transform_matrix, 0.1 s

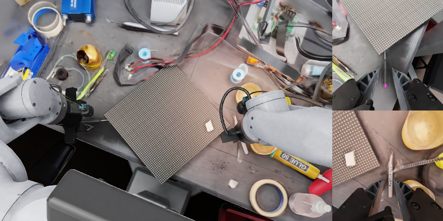R 296 -159 17, 0 0 -100, 62 -79 0, 21. L 173 246 17, 13 -28 -95, -90 -44 1, 29. Camera 106 -15 874, 20 8 -98, 38 -93 0
right matrix: 0.786 0.619 0.001 0.296 0.619 -0.786 -0.002 -0.159 0.000 0.002 -1.000 0.017; gripper: 0.021
left matrix: 0.423 -0.896 0.132 0.173 -0.851 -0.443 -0.283 0.246 0.312 0.008 -0.950 0.017; gripper: 0.029

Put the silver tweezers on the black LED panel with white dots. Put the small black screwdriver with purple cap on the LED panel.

right matrix: 0.785 0.619 0.002 0.296 0.619 -0.785 -0.002 -0.160 0.000 0.003 -1.000 0.015; gripper: 0.020
left matrix: 0.423 -0.896 0.134 0.173 -0.850 -0.443 -0.283 0.246 0.313 0.006 -0.950 0.015; gripper: 0.028
